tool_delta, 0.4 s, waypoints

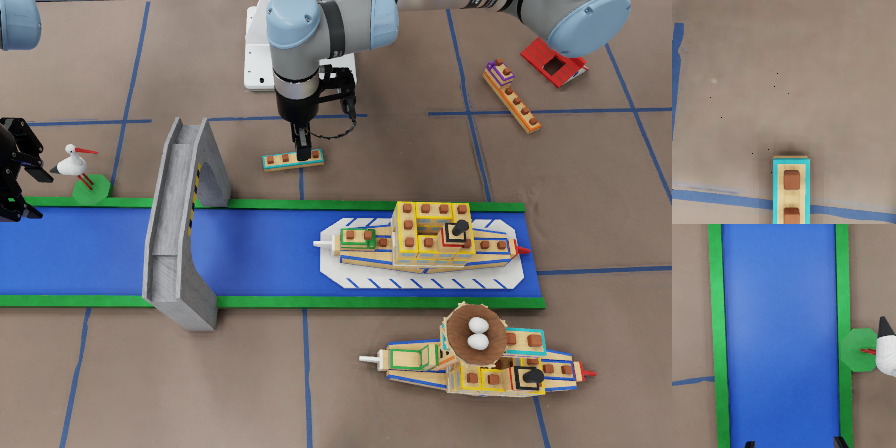R -410 575 305, 1 100 1, 0 -1 100, 57. L -39 732 518, 0 100 0, 17 0 -98, 58. Camera 791, 4 91 42, 100 -5 0

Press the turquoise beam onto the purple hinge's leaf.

R500500500500500500501 L515499548500500500501
